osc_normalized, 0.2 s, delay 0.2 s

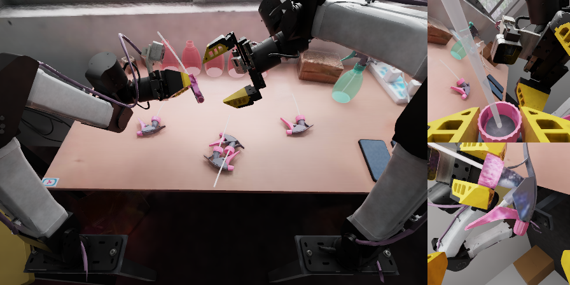R 304 -14 262, -19 88 -42, -33 -47 -82, 94. L 352 55 223, 20 -98 8, -70 -9 71, 31. Camera -80 -6 558, 59 0 -81, 0 -100 0

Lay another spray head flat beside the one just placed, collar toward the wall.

[-0.013, 0.058, -0.034, 0.006, -0.002, -0.005, -0.98, 0.000, 0.000, 0.000, 0.000, 0.000, 0.000, 1.00]
